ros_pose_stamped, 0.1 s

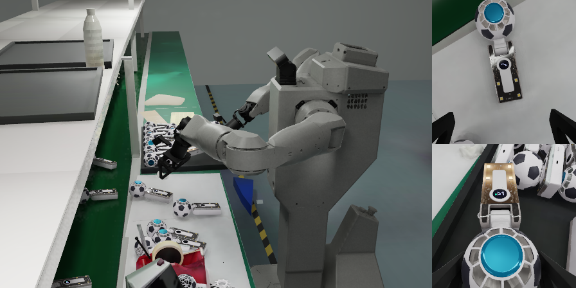R 337 -356 86, 76 25 -60, 32 -95 1, 67. L 537 59 130, 39 -24 -89, -52 -85 0, 88. Base. Camera 490 1784 867, -7 -94 -34, -100 8 0
right_pose: {position: {x: 0.3367, y: -0.3564, z: 0.0855}, orientation: {x: -0.882, y: -0.146, z: -0.443, w: 0.068}}
right_gripper: {position: 0.0666}
left_pose: {position: {x: 0.5367, y: 0.0587, z: 0.1297}, orientation: {x: 0.935, y: -0.265, z: 0.226, w: 0.063}}
left_gripper: {position: 0.0883}
base: {forward: 0.0000, left: 0.0000, turn_left: 0.000}

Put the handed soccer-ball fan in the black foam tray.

right_pose: {position: {x: 0.3314, y: -0.3561, z: 0.0600}, orientation: {x: -0.886, y: -0.146, z: -0.435, w: 0.070}}
right_gripper: {position: 0.0264}
left_pose: {position: {x: 0.5364, y: 0.0558, z: 0.1268}, orientation: {x: 0.940, y: -0.246, z: 0.230, w: 0.054}}
left_gripper: {position: 0.0900}
